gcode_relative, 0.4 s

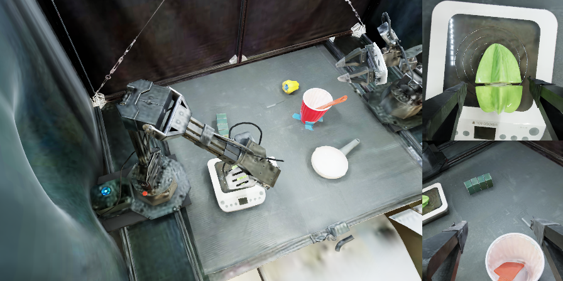R 64 -158 252, 39 86 -33, 86 -47 -18, 59. L -77 213 82, 49 3 -87, 4 -100 -2, 58. Camera -387 427 886, 48 -18 -86, -35 -94 0

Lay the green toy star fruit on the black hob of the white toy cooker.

T2 G91 G1 X-20.8 Y0.5 Z22.7 A0.0 B0.0 C0.0 S59.0
